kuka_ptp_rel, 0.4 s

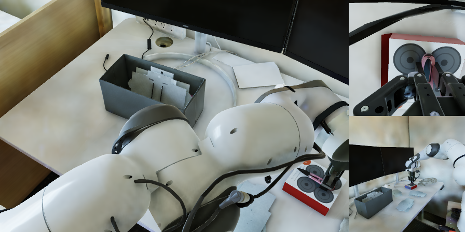R joints -51 56 16 -66 -11 120 -113, 579 -494 56, 2 5 -100, -98 22 -1, 19. Camera -72 -336 915, 62 25 -74, 38 -93 0

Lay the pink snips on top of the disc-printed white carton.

PTP_REL {A1 0.08, A2 -0.02, A3 -0.16, A4 -0.04, A5 0.16, A6 0.05, A7 -0.05}
GRIP(0.1)
